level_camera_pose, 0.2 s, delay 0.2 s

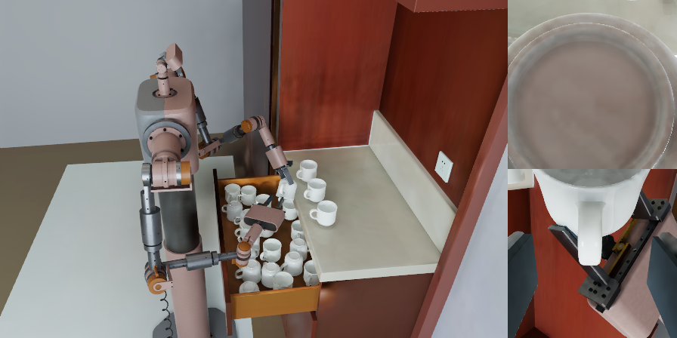R 92 1141 1446, 44 -7 90, -89 10 45, 43. L 147 1135 1560, 42 75 -51, 16 -61 -78, 75. Camera 1440, 0 56 83, 100 0 0
R523785612544493590411510545043 L537784640542575449516439422075

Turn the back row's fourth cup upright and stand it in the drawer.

R524785613544490589411510545036 L537783640542574448516438424045
